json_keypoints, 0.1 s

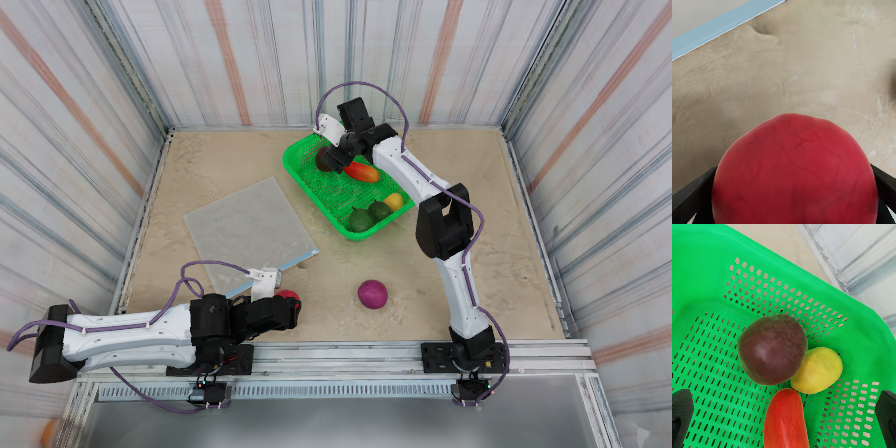R 538 0 153, 57 37 -73, 78 -52 34, 96. L 109 124 93, 49 -36 -79, -14 -93 33, 72. Camera -165 3 956, 49 0 -87, -1 -100 0
{"right": {"points": [470.4, -44.7, 241.2, 493.1, 30.0, 133.3, 583.7, -30.0, 172.7]}, "left": {"points": [49.2, 167.4, 188.3, 102.2, 81.3, 108.8, 115.1, 167.3, 77.9]}}

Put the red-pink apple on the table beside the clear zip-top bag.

{"right": {"points": [481.2, -42.5, 244.6, 500.9, 35.1, 138.1, 594.2, -20.9, 177.4]}, "left": {"points": [49.2, 167.4, 188.5, 102.4, 83.2, 108.3, 114.8, 165.5, 78.7]}}
